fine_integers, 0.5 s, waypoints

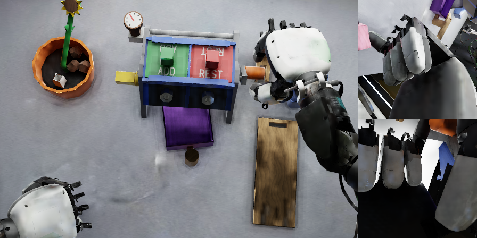R 557 -80 82, 10 77 -63, -98 -2 -18, 37, tips 44 105 69, 46 42 75, 27 74 5, 40 74 -9, 51 73 -27. L 280 253 46, -21 -2 -98, 41 -91 -7, 16, tips 36 -93 67, 35 -50 69, 12 -75 5, 24 -76 -10, 38 -78 -26. Camera 229 24 890, 27 3 -96, 11 -99 0
55698,-8027,8237,-17396,15617,6296,3731,4356,10499,6885,4564,4239,7470,2686,7437,456,4022,7422,-893,5131,7293,-2705,28047,25333,4560,-30279,-6615,3351,1583,3599,-9338,6747,3481,-5030,6904,1230,-7462,490,2417,-7644,-966,3800,-7754,-2590

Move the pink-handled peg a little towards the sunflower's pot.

55689,-8026,8228,-17406,15618,6296,4324,4358,10472,6881,4565,4312,7450,2684,7436,453,4017,7421,-898,5134,7293,-2702,31134,28838,4190,-29679,5655,3343,0,3598,-9346,6749,3482,-5027,6905,1229,-7462,489,2416,-7644,-967,3800,-7754,-2591
